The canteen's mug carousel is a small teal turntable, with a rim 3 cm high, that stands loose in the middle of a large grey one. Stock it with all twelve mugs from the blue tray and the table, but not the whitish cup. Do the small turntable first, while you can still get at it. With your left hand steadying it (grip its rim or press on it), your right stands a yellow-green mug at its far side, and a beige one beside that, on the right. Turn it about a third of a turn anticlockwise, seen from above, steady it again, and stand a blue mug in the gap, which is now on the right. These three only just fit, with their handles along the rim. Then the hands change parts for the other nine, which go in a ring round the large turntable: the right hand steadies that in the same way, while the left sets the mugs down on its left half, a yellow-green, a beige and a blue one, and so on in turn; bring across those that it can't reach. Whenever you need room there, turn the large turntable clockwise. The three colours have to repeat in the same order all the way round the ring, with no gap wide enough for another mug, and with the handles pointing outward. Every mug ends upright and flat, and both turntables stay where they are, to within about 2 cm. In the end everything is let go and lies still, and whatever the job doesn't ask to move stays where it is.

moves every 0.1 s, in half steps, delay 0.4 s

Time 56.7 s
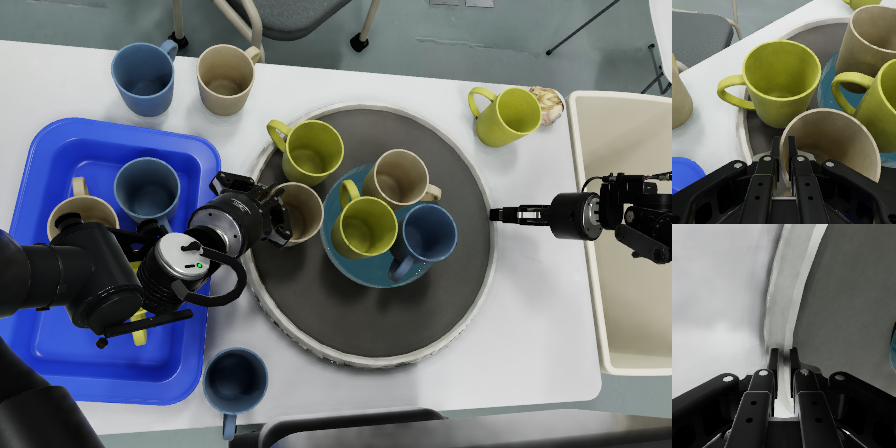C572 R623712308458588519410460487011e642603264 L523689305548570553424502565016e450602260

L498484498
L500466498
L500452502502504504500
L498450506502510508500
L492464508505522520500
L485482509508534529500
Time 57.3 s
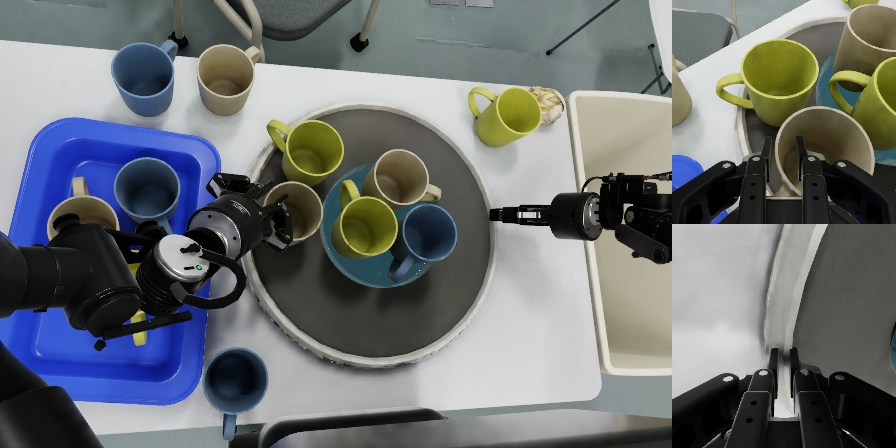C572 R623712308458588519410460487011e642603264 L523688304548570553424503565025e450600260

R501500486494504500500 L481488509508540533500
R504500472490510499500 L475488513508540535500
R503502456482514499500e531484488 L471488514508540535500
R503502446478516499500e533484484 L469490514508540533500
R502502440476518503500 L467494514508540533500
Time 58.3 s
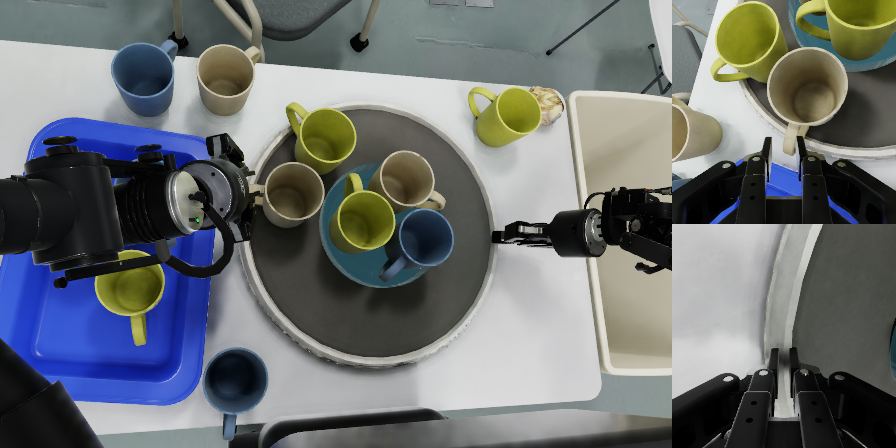C572 R623713296460591509409459507011e648599262 L512681304534588534478472593025e453579264

R482500441492524504500 L463500512506542534500e527482510
R479500443494526504500 L461504510504542534500
R475500442496528502500 L463504510502542534500
R473500442498528502500 L467504510502540534500
R469500444498528502500 L471504510502542534500
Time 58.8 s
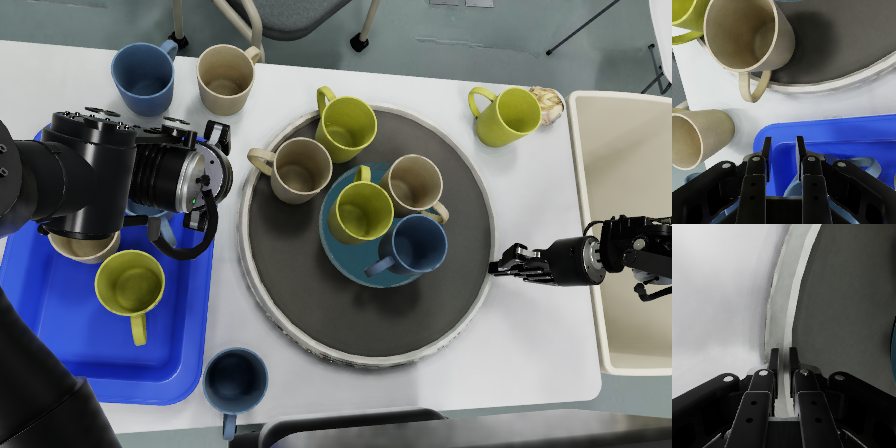C572 R621713282458591503414460530011e653596259 L501682306516594529523468592025e461572267

R467500444498528502500 L473506508502542534500
R463500448498528502500 L477506509502542532500
R461500450498528502500 L482508505500540532500
R459500453498526500500 L490508505498534528500
R457500455498526502500 L496508504499530524500
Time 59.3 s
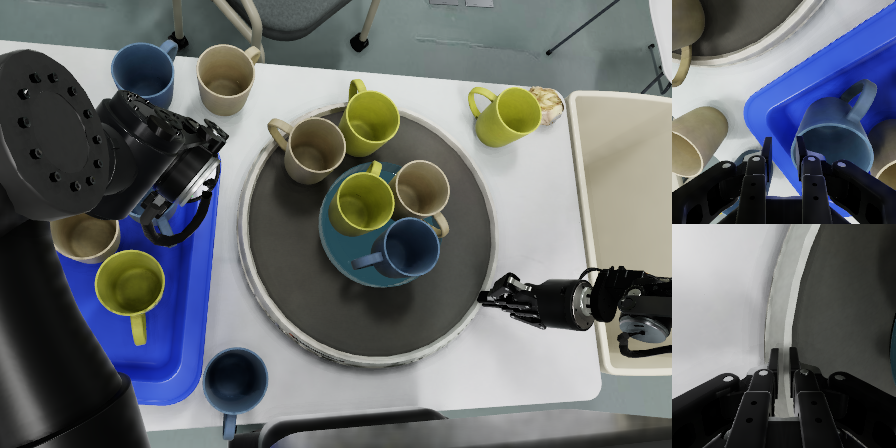C572 R615713269459591513425459551011e658596253 L490685307496596528563481575025e471568270

R460500464498520502500 L498506502501522518500
R468500472498516502500 L500506502501516512500e510510505
R481500485500508502500e503516486 L500504500500508506500e498508502
R490500493e503508488 L498502496
hold
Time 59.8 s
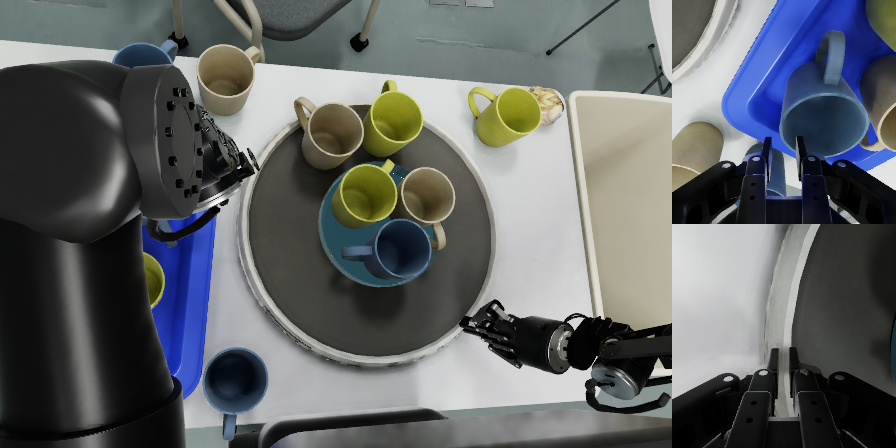C572 R606713258464591522440459569011e659601249 L486687308482593531585500552025e482569273

hold
hold
L500516500
L502534500
L502544496
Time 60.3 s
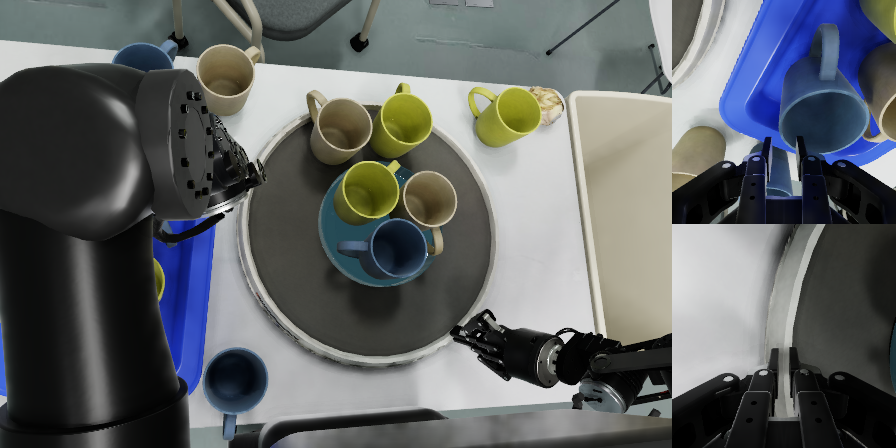C572 R602713255464590523444459572011e659604247 L486687308479592533588503547025e483571274

L502544496
L500536496e488538503
L500528498e486532503
L496516496498498500475
L498506498500500500475
L502500500500500500487
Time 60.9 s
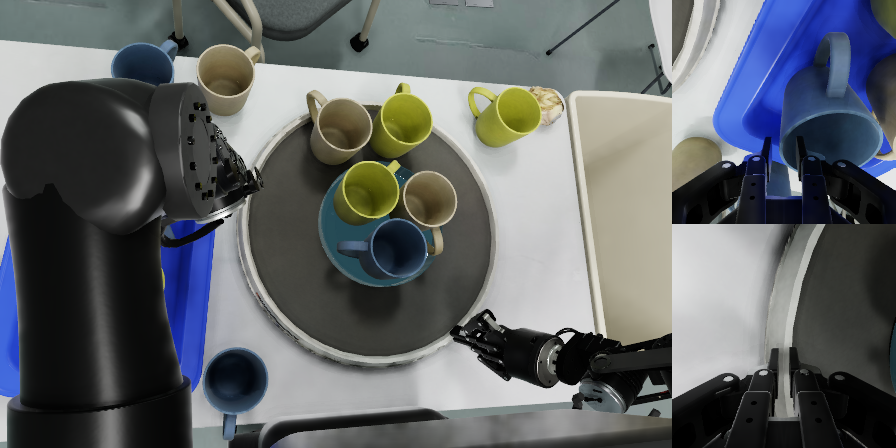C572 R602713255464590523444459572011e659604247 L486695309479592533588503547025e483577275

L502498500500500500493
L500498500500500500493
L500498500500500500493
hold
hold
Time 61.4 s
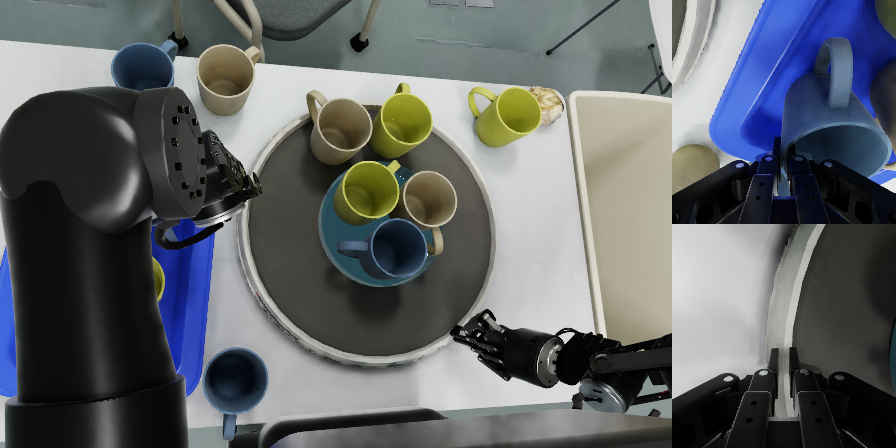C572 R602713255464590523444459572011e659604247 L486698308479592532588503547008e482579275

hold
L502476502
L502454500
L502432506502504500493
L500422506500506500493
L508450506500528500493
L514482507500550498493
L524500495496558500493
L532498496498560500493
L543498493498562500493e502492498
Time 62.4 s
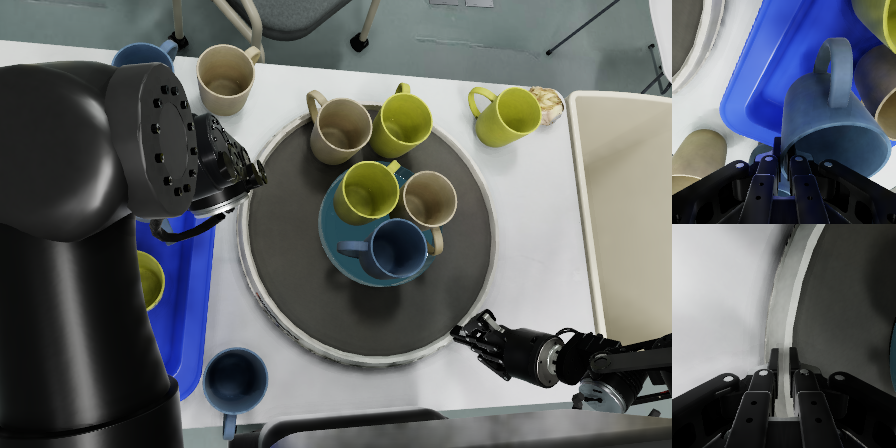C572 R602713255464590523444459572011e659604247 L486685308481593533591504542008e481569273

L545500491498562500493e500496498
L551500491498562498493
L551498489498562500493
L555498489498562500493
L555498491500562500493
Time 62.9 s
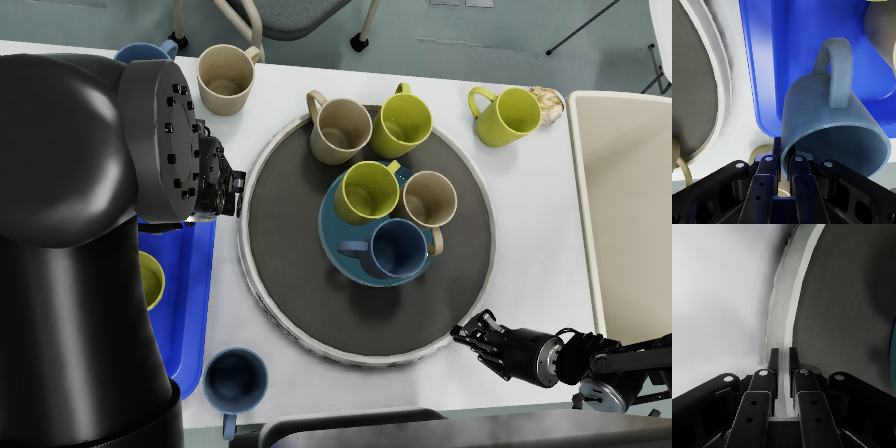C572 R602713255464590523444459572011e659604247 L494684307500593536599504489008e482565272

L555498491500564500493e504504502
L557498489500564500493e498508502
L551498491500560498493
L551500487500560498493
L549500489500562498493
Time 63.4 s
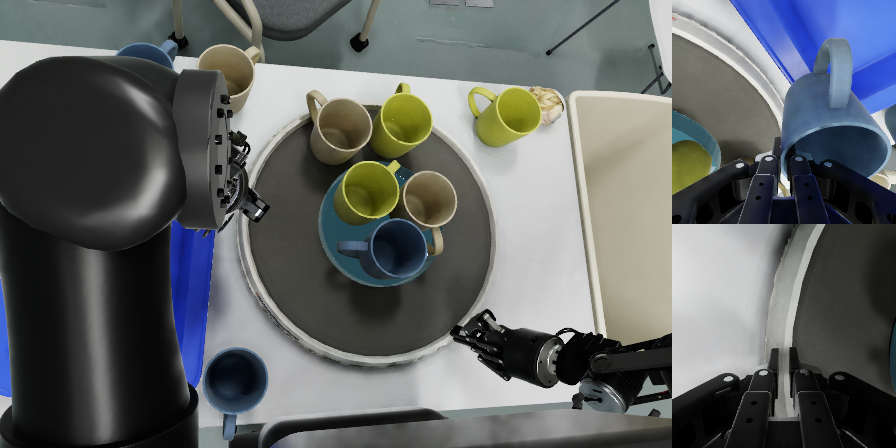C572 R602713255464590523444459572011e659604247 L508684304520594528577503436008e486565272

L547500489500562498493e504518506
L541500490502562498493e496520506
L533500492502560498493
L524500493500554498493
L520500493500548498493e498522506
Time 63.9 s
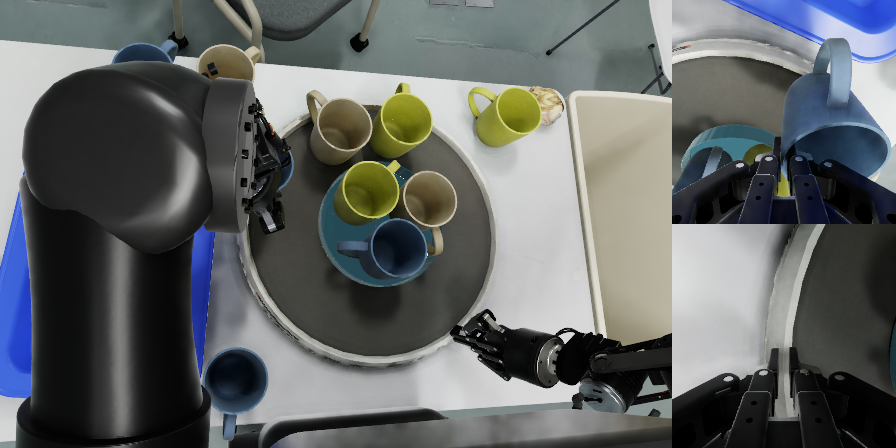C572 R602713255464590523444459572011e659604247 L521683301534593512529502404008e489566273

L508502496502534498493e486520505
L502502500500522498493
L500502500500512500493
hold
hold
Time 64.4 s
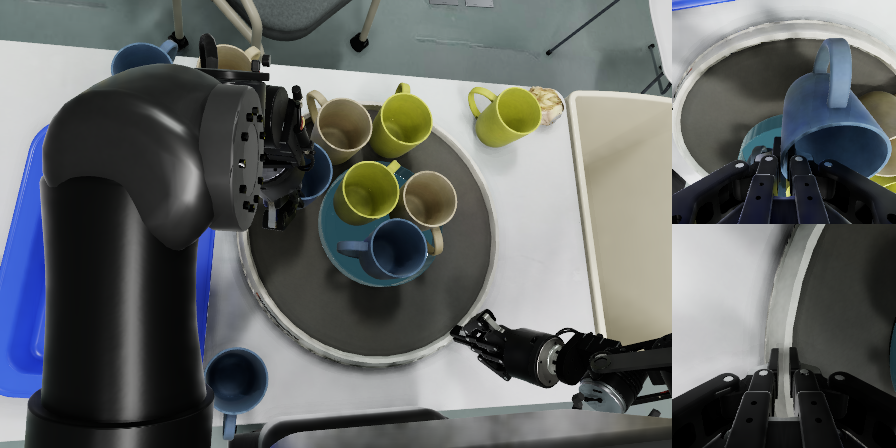C572 R602713255464590523444459572011e659604247 L528682300538592495480503402008e490571274

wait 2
L500520504500504502493
L499536512502506506493
L500546506502504504493
L502546498e490548505
L500538496e482542505
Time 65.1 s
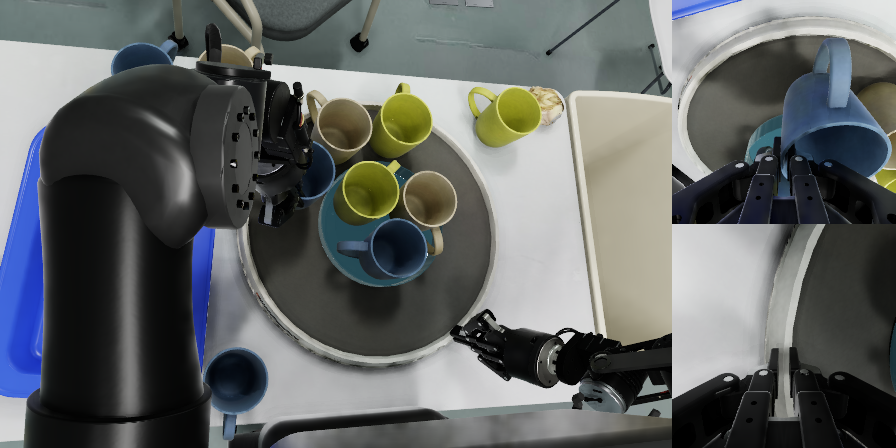C572 R602713255464590523444459572011e659604247 L529683300537592493472504404008e489574275

L496528500
L496514500498498500519
L498504500500500500519
L500500500500500500515
hold
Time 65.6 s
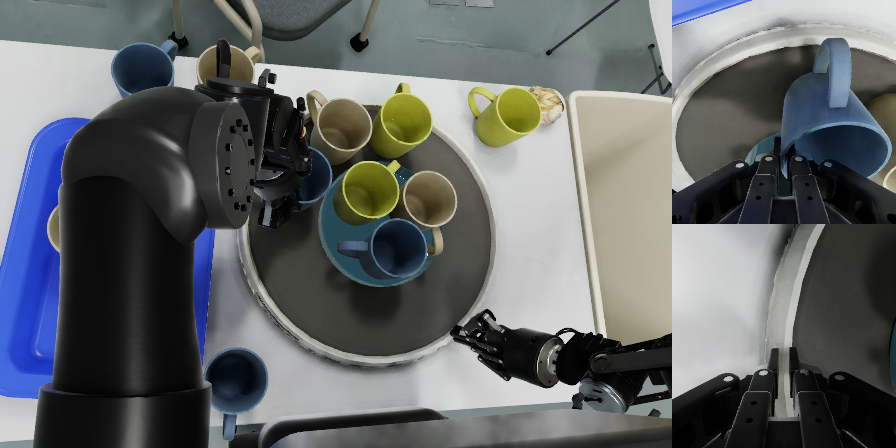C572 R602713255464590523444459572011e659604247 L529692301536593493470504405008e489582276

hold
hold
hold
R502500502500500500515 L500478500
R502500502500500500515 L500456500
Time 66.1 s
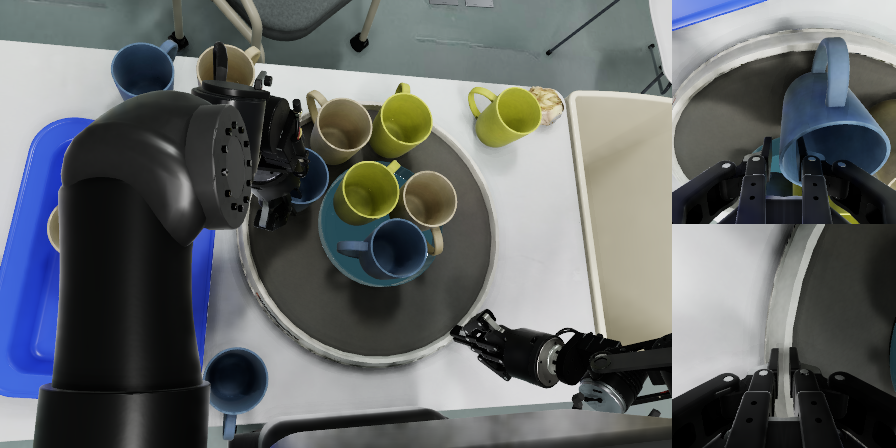C572 R602713255464590523444459572011e659604247 L528694301536593493470504405025e489583276

R506480492500500500510 L496448504498486502500
R513460485 L492450502496474504500
R526458506500482496500 L478464493494456504500e454464491
R534466530501462490500 L467476490492444506500e442472491
R547474583505452488500 L447486479486438505500
R559482616507448486500 L443488475488438505500
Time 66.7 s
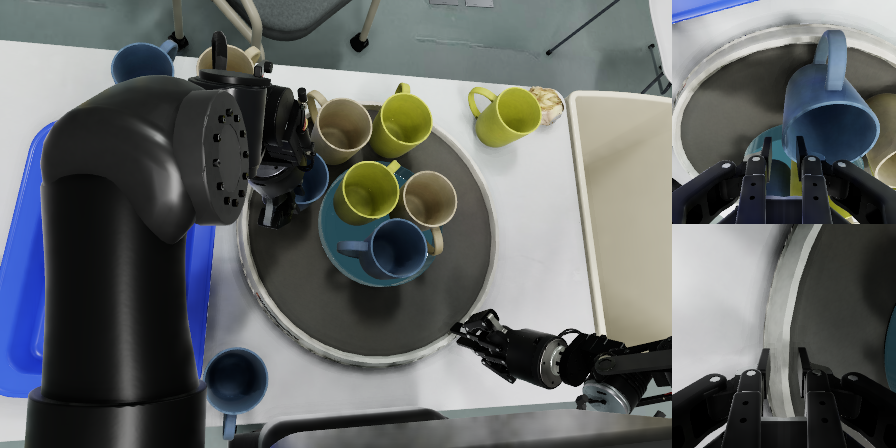C572 R603710255464590524444459572025e660602247 L528686300535593493477502403025e487577275

R564488638509450485500 L432492468488438505500
R558494636507454486500 L430494464488438505500
R548502635507452486500e457510543 L422496461488438505500
R544506631505450486500e443528549 L420498459488438505500
R528510604503454488500 L418500457488438505500
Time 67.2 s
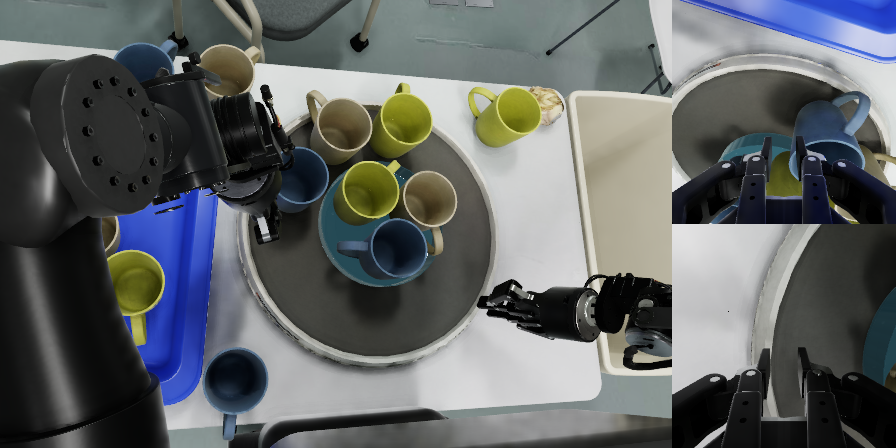C572 R613703270465593511418464545025e660589253 L518682295532595501528492404025e474570272

R515514577503456488500 L419502455488438505500
R500524538500472492500 L419504455488436505500
R491532515500486496500 L421504455490436505500
R490540493498494500500 L425504455490438505500
R490540493 L427506455490438505500
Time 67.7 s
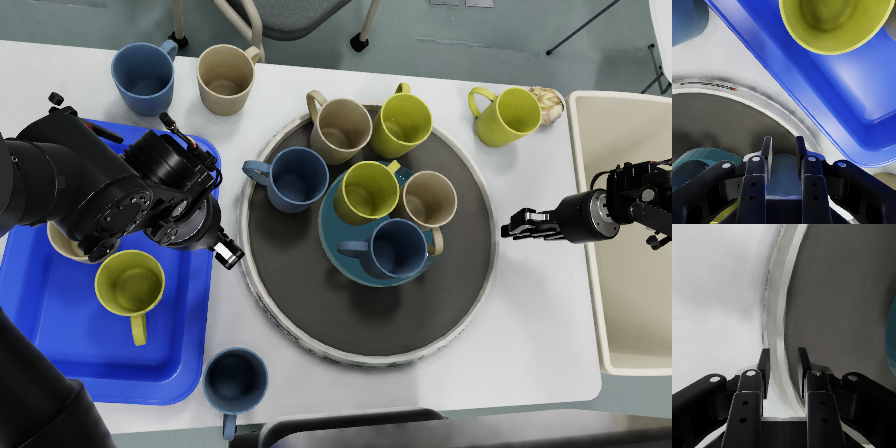C572 R625704299473596500404473504025e648592264 L499682284524597506575485435025e459567264

R494526494498500500495 L430508460490436505500e449508451
R496510496498498500495 L436508460490436505500e453512451
R500502498498498498495 L444512461490436505500
R500502496498500498495 L448512463490438505500
R500500496500500500495 L462512472490446503500
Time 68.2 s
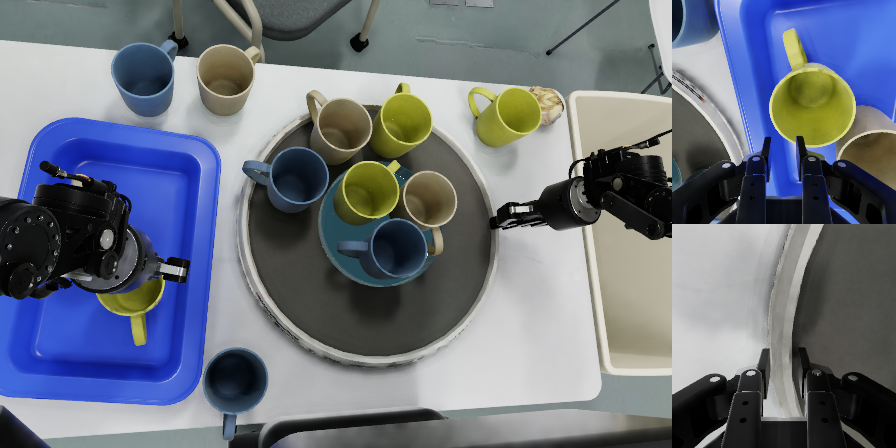C572 R624712303475597499403475495024e640600266 L479683273515599508598486488025e446566254

R498500498500500500495 L475512480492452504500
R502500500500500500495 L485510489494464504500
R502498502500500500495 L491508491496474502500
R500500500500500500495 L494504496498488502500
R500500500500500500495 L496502496e506498506
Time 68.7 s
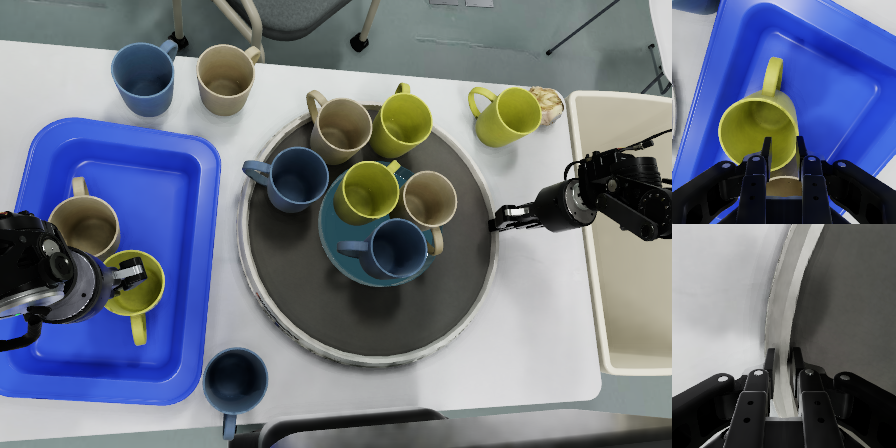C572 R623713303476597498403476494016e639601266 L468686265507600505591492541025e438569246

R502500500500500500495
R502500500500500500495
R502500500500500500495
R500500500500500500509
hold
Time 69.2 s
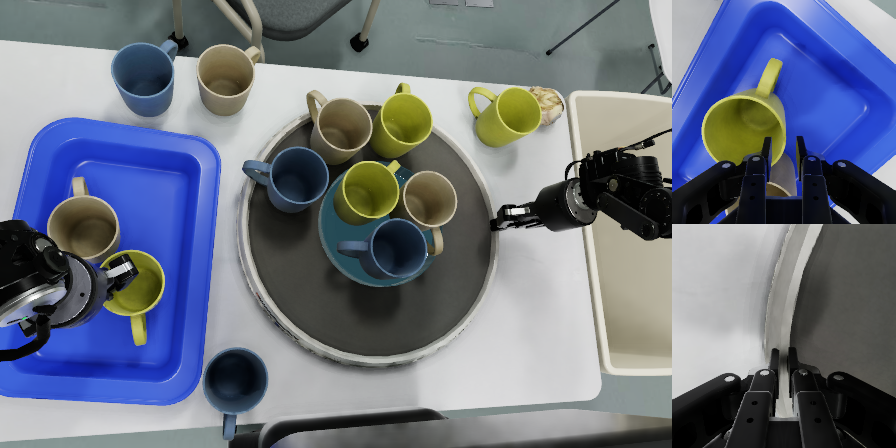C572 R623712303475597498403475494010e639601266 L466687263505600503584494554025e438570246

L500518500
L500534498
L501542490
L501542490
L500536492
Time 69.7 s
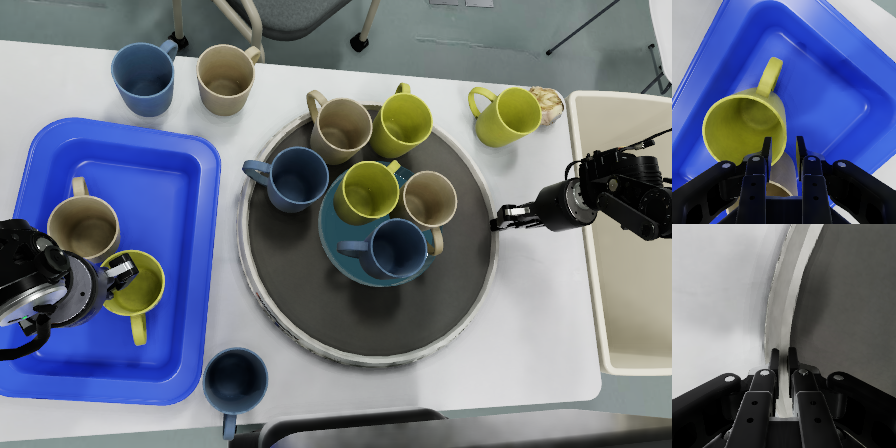C572 R623712303475597498403475494009e639601266 L466688264505600504584494554025e438570247

L500530494
L502516494498500500475
L502506494498500500475
L502498496500500500486
L500498496500500500494
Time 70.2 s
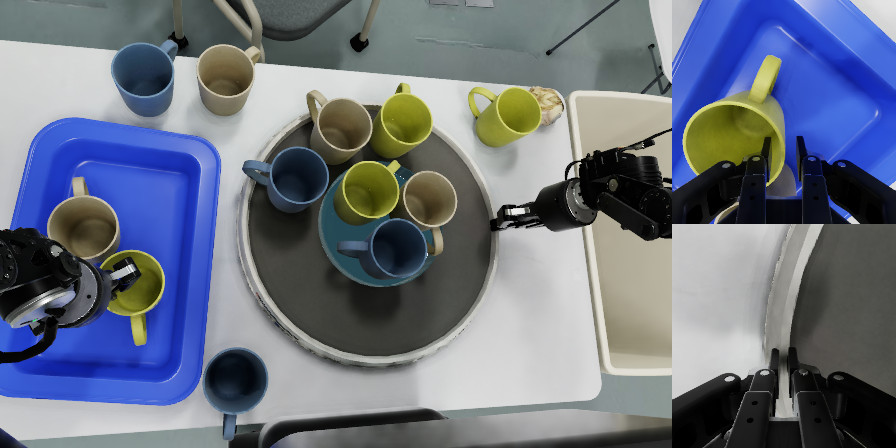C572 R623712303475597498403475494010e639601266 L466696264505600504584494555025e440576251

L498498496498500500494
L498498498500500500494
hold
hold
hold
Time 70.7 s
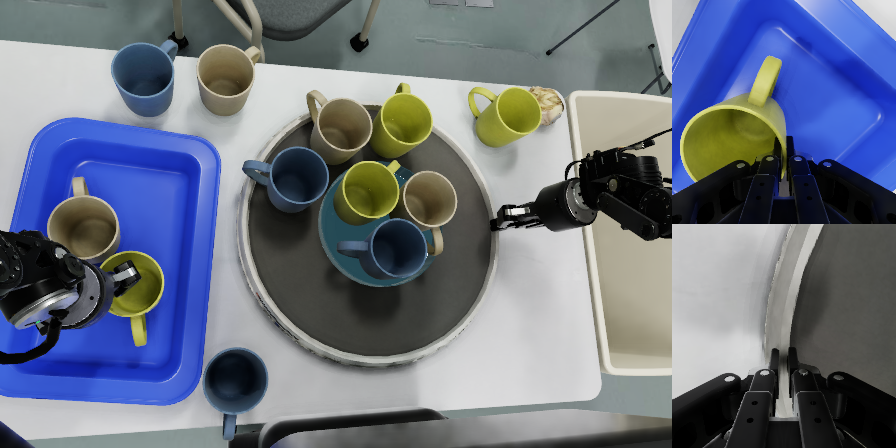C572 R623712303475597498403475494010e639601266 L466697264505600503584494555006e441577252

hold
L502478498
L500458500
L500436506500502500494
L502424508
L523450521502526498494
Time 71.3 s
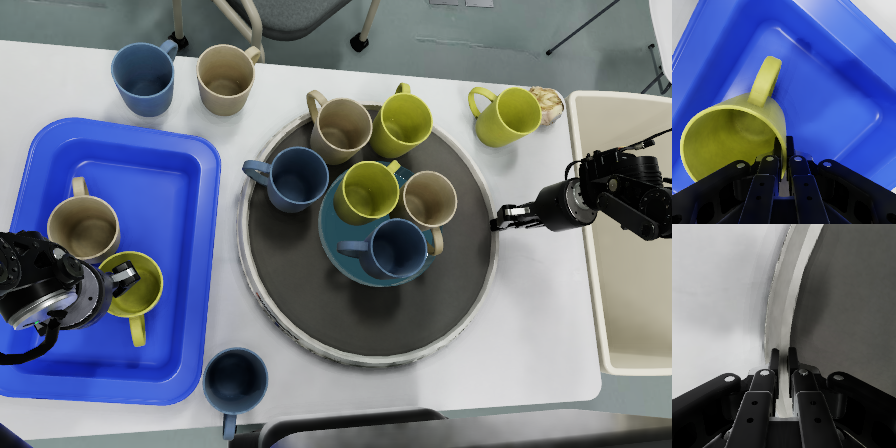C572 R623712303475597498403475494010e639601266 L466697263505600503584494555006e440576251

L540482530502548498494
L570498540500558500494
L593500548500562500494e585496587
L609502551500564500494e603498588
L617500553500564500494
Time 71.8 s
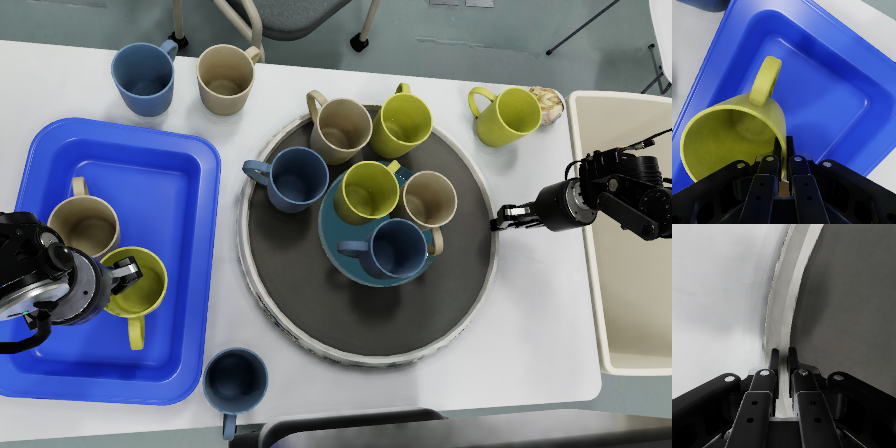C572 R623712303475597498403475494010e639601266 L470684265506600501592494539006e442567250

L623498556500564500494
L621500553502562500494
L617500549502562500494
L613500545502562502494
L590500534502556502494
